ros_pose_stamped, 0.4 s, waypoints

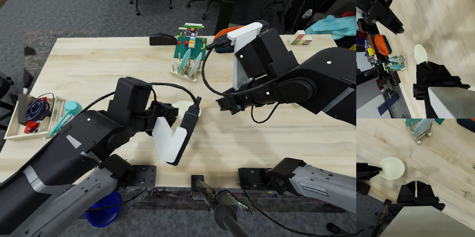R 240 -83 126, 36 23 -91, 51 -86 -1, 4. L 192 79 97, 38 -54 -75, -70 36 -62, 4. Camera 11 52 532, 37 4 -93, 2 -100 -3
right_pose: {position: {x: 0.2396, y: -0.0826, z: 0.1259}, orientation: {x: -0.942, y: -0.257, z: -0.207, w: 0.064}}
right_gripper: {position: 0.0044}
left_pose: {position: {x: 0.1916, y: 0.0786, z: 0.0975}, orientation: {x: -0.441, y: 0.825, z: -0.352, w: 0.043}}
left_gripper: {position: 0.0038}

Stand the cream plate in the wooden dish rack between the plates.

right_pose: {position: {x: 0.2472, y: -0.1391, z: 0.1501}, orientation: {x: -0.918, y: -0.224, z: -0.324, w: 0.048}}
right_gripper: {position: 0.0033}
left_pose: {position: {x: 0.2208, y: 0.0727, z: 0.1334}, orientation: {x: -0.531, y: 0.756, z: -0.383, w: -0.013}}
left_gripper: {position: 0.0000}
